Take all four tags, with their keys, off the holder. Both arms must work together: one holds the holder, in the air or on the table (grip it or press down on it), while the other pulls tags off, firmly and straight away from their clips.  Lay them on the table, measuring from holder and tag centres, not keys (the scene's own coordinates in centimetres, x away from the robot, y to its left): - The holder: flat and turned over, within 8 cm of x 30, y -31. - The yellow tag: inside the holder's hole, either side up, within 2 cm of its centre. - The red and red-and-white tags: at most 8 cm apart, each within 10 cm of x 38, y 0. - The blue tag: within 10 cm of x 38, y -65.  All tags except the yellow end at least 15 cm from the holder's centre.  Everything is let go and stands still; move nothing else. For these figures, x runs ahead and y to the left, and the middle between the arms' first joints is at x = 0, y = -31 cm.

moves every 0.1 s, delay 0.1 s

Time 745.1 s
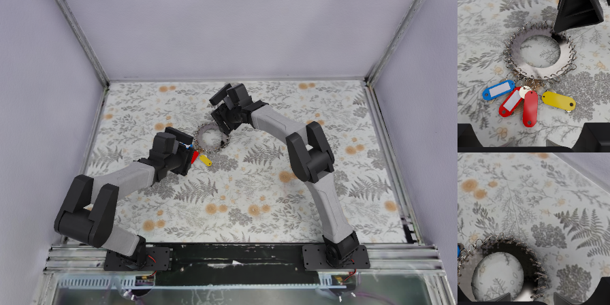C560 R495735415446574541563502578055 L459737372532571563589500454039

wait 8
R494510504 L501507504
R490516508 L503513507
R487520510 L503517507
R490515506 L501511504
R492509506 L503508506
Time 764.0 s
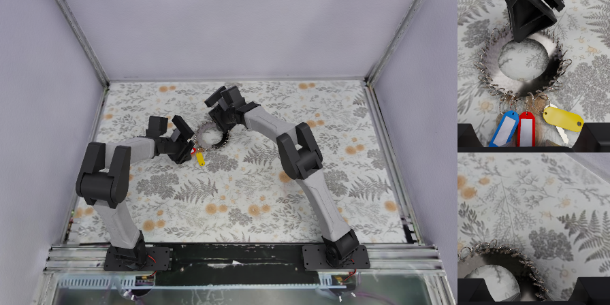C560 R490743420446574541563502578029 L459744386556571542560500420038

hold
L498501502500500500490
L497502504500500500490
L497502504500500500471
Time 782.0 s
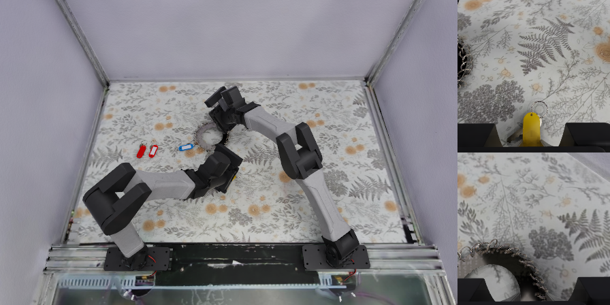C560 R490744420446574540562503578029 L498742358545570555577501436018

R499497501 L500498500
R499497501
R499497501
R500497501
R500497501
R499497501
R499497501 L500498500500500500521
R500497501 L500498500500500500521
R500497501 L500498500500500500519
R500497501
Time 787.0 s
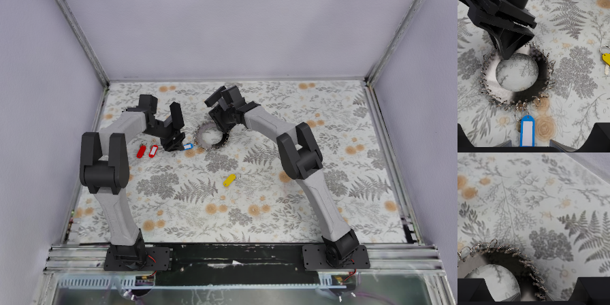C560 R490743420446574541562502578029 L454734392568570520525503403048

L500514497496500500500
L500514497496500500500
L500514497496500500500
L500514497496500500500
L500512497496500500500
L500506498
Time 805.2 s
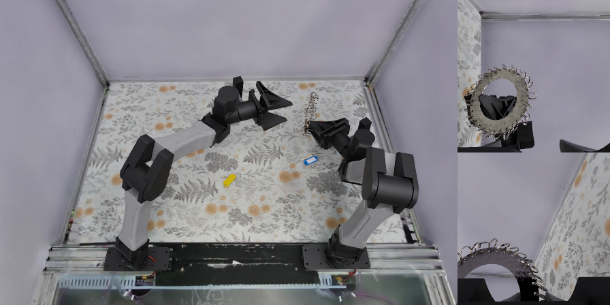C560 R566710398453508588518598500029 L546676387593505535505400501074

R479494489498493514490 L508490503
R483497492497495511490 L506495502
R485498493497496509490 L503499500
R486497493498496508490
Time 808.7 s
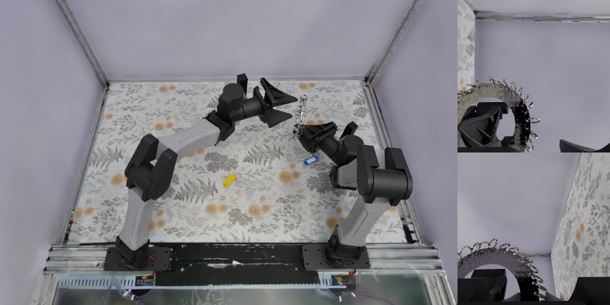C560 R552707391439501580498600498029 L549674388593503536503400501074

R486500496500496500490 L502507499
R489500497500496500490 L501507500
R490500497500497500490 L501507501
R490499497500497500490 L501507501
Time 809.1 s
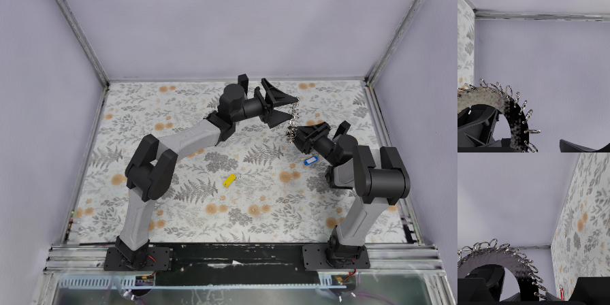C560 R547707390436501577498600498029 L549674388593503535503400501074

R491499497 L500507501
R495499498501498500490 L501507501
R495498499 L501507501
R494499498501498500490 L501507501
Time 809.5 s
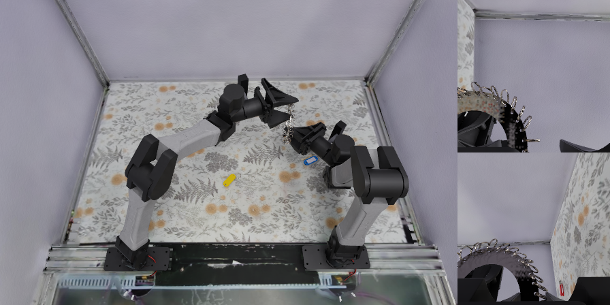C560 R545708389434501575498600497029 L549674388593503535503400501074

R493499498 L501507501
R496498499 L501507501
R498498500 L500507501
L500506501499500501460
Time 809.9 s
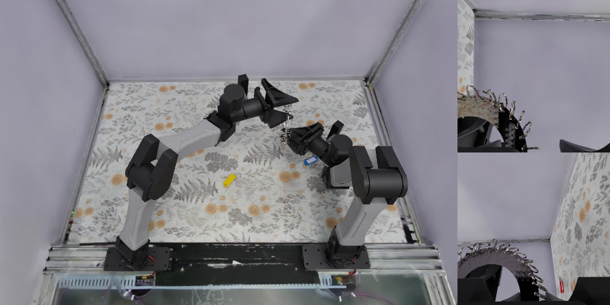C560 R543708388432501573499600497029 L549674388593503535503400501074

L500504500499500501460
R501498501 L500503500499500501460
L499498500500500500463
L498496499501500499469
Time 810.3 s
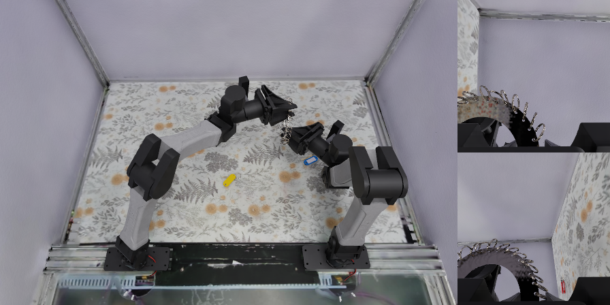C560 R543707388432500574498600497029 L550677388593505535504400502032

L498496499501500499470
L498496499501500499470
L498496499
L498496499
L498496499
L498496499
L498497499
R500502500 L498497499
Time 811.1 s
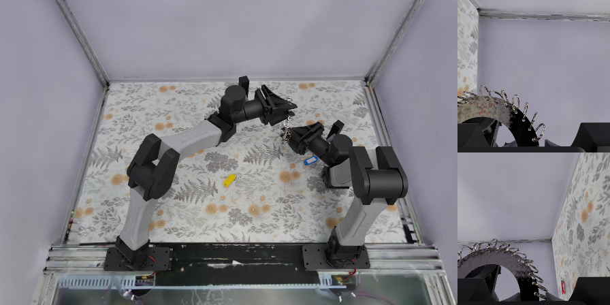C560 R543707388433500574498600498029 L550676388594505535504400502032

R500502500 L498497500
R500502500 L498498500
R500502500 L498497500
R500502500 L498497500
R500502500 L498498500
R500502500 L498497500
R500502500 L498498500
R500502500 L498497500
R500502500499499500532 L498498500
R500502500499499500533 L498497500
R500502499499499500530 L498498500
R500501500499500500509 L498500500
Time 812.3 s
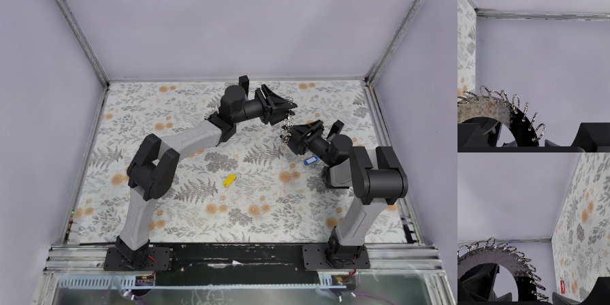C560 R543707388432500573499600499063 L550676388594504535503400501031

hold
hold
hold
hold
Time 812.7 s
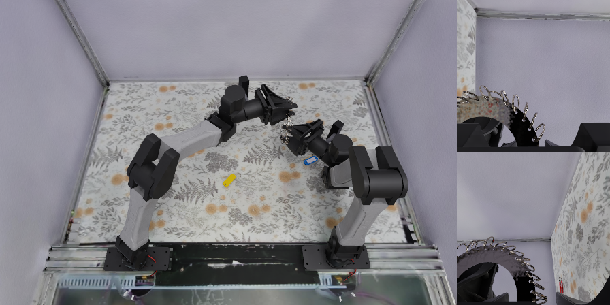C560 R543707388432501573500600499060 L550676388594503535503400501031

R510499496
R518499491
R529499484 L490501495501502505490
R535497479 L482502491503503510490
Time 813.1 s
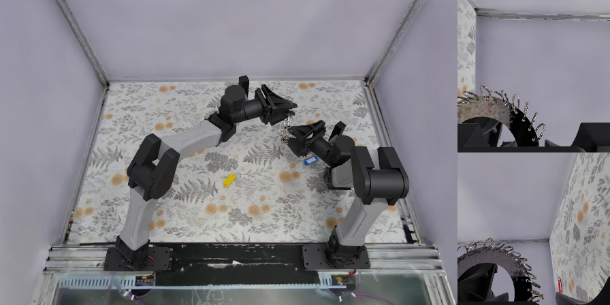C560 R548709386433503574499600496060 L550677388594506535505400503031

R524492483502498501500 L484498490505503508490
R518486486503496492500 L475487487512505509490
R517482489503496484500 L467485483515507513490
R523472492509496476500 L461489478517510516490
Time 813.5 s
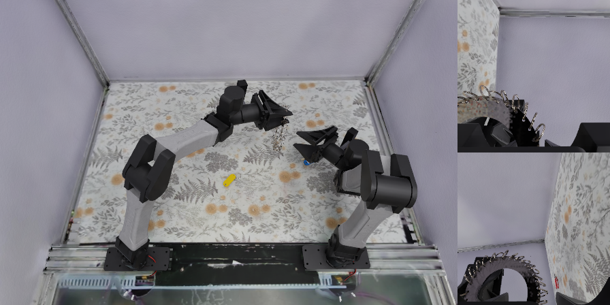C560 R556711381433513573501599483060 L544683384592522532522403506031

R527465499516496470500 L460491477520511517490
R528465501518495467500 L462498476520512518490
R529468502519495466500 L463503475521513518490
R522475505519496474500 L465507477521513518490
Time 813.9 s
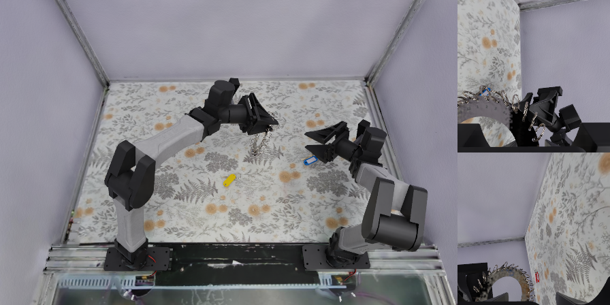C560 R564705378435530570525595483060 L532686376588540525543410494031

R515481507517497482500 L464509478520513518490
R508488505511499490500 L465510480520512519490
R506489504507500494500 L465512483520512519490
R506488505506501496500 L466513485521511520490
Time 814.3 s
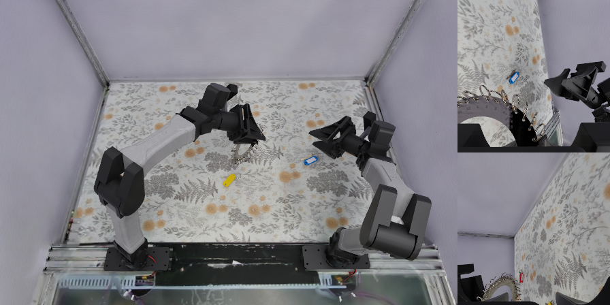C560 R566703379436530570538592495060 L522692367580557519560422479031

R506487505506502497500 L467516484520511520490
R506487505505502497500 L468519484520511521490
R506487505505502497500 L470521483519511521490
R506487505505502497500 L472523481518512522490
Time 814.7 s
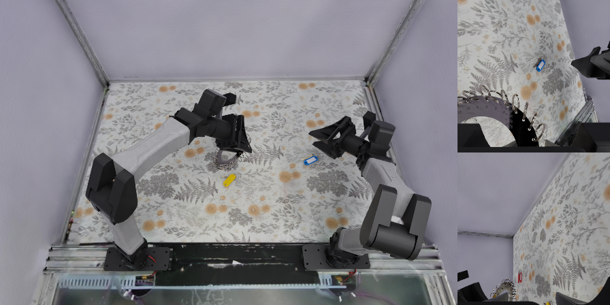C560 R566703379436530570538592495060 L512700361568571521573441465031

R505486505505502498500 L472524481517512523490
R506486505505502498500 L473526483517511523490
R505487505505502498500 L474527485517511523490
R505487505505502498500 L475529486516510523490
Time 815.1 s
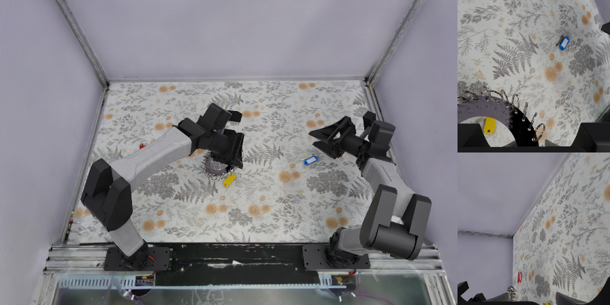C560 R566703379436531570539592495060 L505711354552582523579464451031

R505487505505502498500 L476531487515510524490
R505487505505502498500 L481533490515510524490
R505487505505502498500 L486534493515510524490
R505488505504502498500 L496535499512507518490
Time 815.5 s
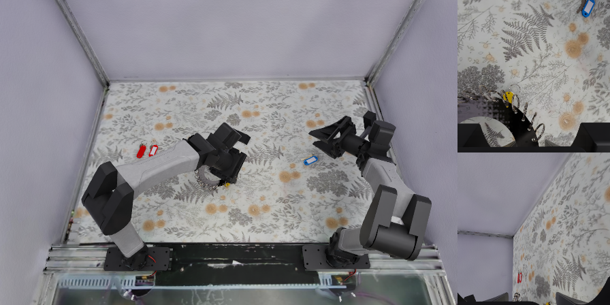C560 R566702379436530571539592497060 L500721347535589528579488440031

R504491504503502499500 L503540503508504513490
R503494503 L508541506504502509490
R502497502 L511536506502502507490
R502498501 L512527505501502505490
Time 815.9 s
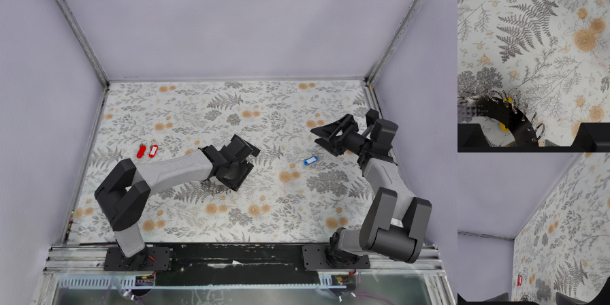C560 R567701380437528572540592499060 L504733349529590533578498437031

R501498501 L513519506501502503490
R501498501 L516511508
R501498501 L518505510
R501498501 L517501509503501499490
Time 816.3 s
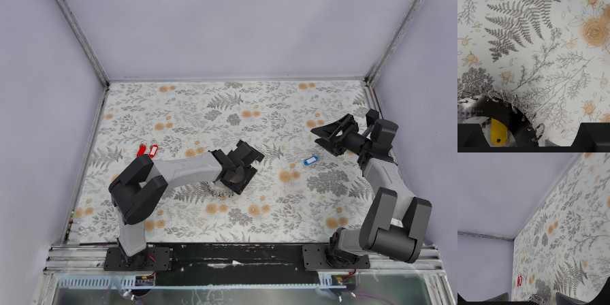C560 R567701380437529572540592499060 L506739350526591531577500436031

R501498501 L514502508
R501498501 L512504507
R501498501 L510506506501501501490
L509507505
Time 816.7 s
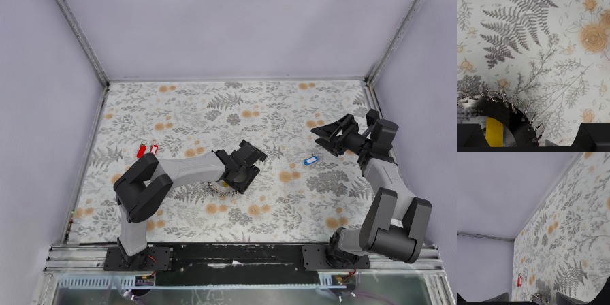C560 R567700380437528573540592499060 L508741351527591532577500436031

L510506506
L509504506
L510501506
L509499505
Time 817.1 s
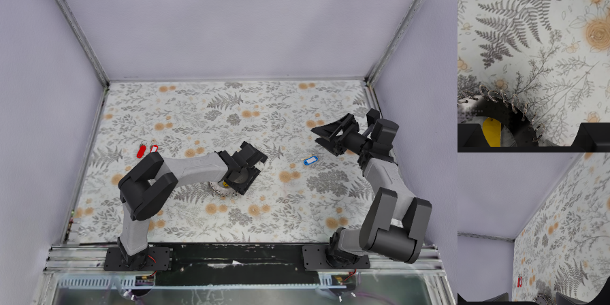C560 R568700380438528573540592499060 L508743351526591531577500436031

L508498505
L508498505
L508498505
L508498505
L508498505
L507498504
L504499502
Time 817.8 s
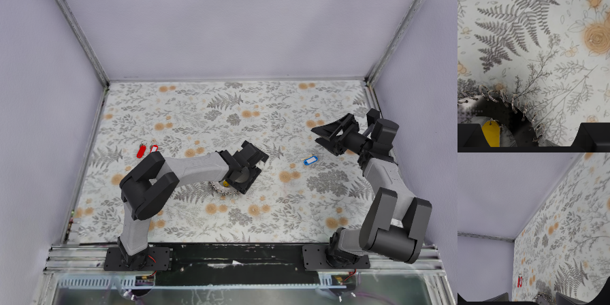C560 R568700380438528573540592499060 L510743352527591532577500436031

hold
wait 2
L500503500500500501490
L500505500500500502490
L500504500
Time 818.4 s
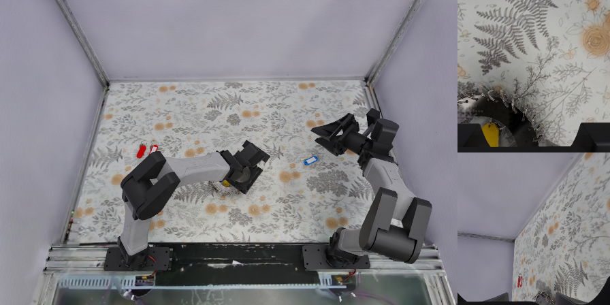C560 R568700380438528573540592499060 L510743352526591532577501436031

L500502500
L500500500500500500520
L500500500500500500520
L500500500500500500519
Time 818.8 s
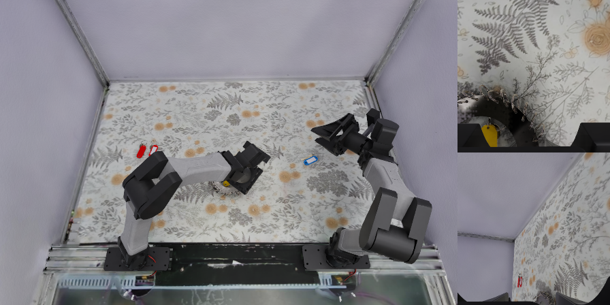C560 R568700380438528573540592499060 L510744352525591533577501436050

hold
hold
hold
hold
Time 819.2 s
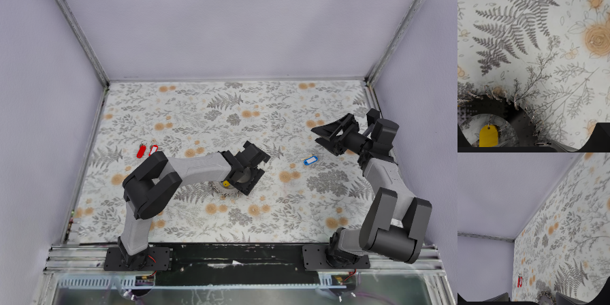C560 R568700380438528573540592499060 L510744352525591533577502436049

hold
L500490499
L500479499
L500463499
L502450501
L501440500502501496500
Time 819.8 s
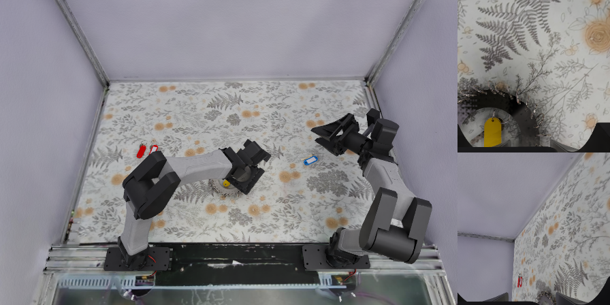C560 R568700380438528573540592499060 L508739351520593529577503436049

L500433499503501494500
L492435494503501494500
L485440489503500495500
L478447483502500495500
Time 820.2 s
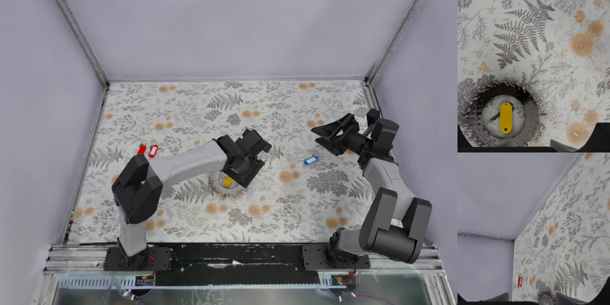C560 R568700380438528573540592499060 L506722349522593530577503436049

L474450481502500495500
L482464486502501496500
L489480491501501497500
L494494495
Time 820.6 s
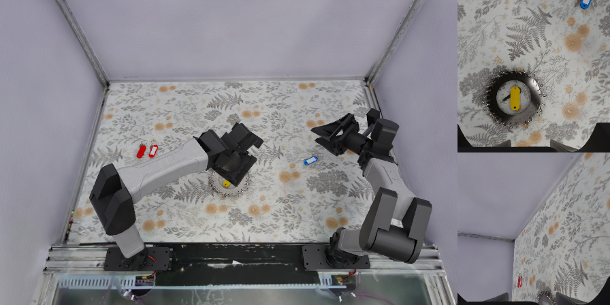C560 R568700380438528573540592499060 L501709346525591533577502436049

L494498495
L494498495
L494498495
L494498495
L494498495
L494498495
L495499496
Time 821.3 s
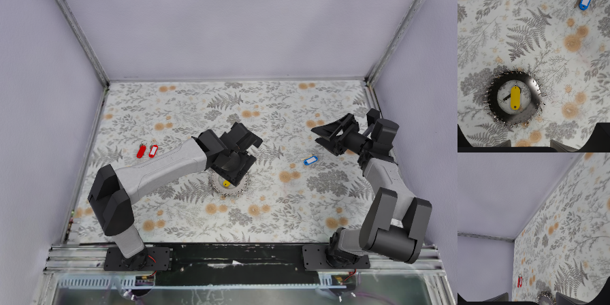C560 R568700380438528573540592499060 L500709345525591533577502436049

L496500497
L496502498
L496502498
L496502498
L496502497
L496502497
L496502498
L496502498
L496502498
L496502497
L496502497
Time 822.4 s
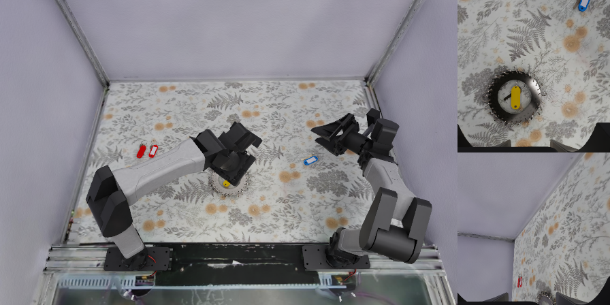C560 R568700380438528573540592499060 L500708345526591533577502436049

L497502498
L498501498
L498501498
L498501498
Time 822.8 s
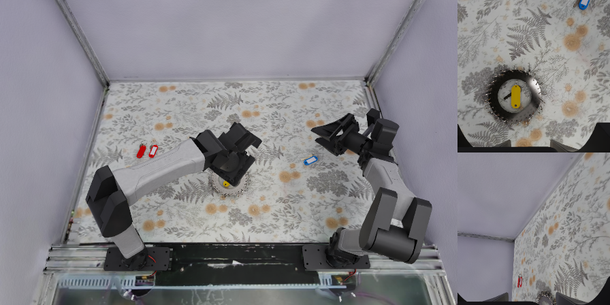C560 R568700380438528573540592499060 L500709345525591533577502436049

L498501499
L498501499
L498501499
L498501498
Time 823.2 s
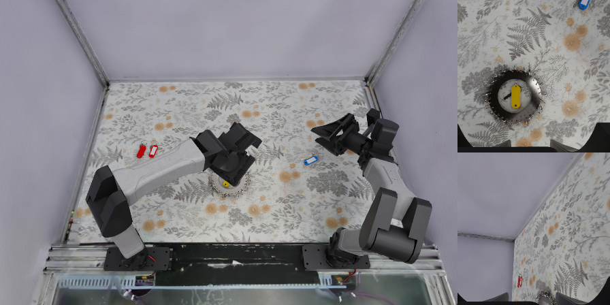C560 R568700380438528573540592499060 L500709345525591533577502436049

L498501498
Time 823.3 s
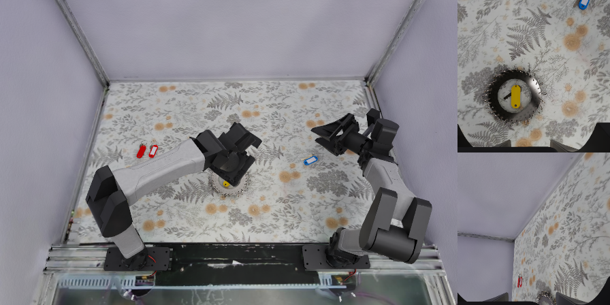C560 R568700380438528573540592499060 L500709345525591533577502436049

done
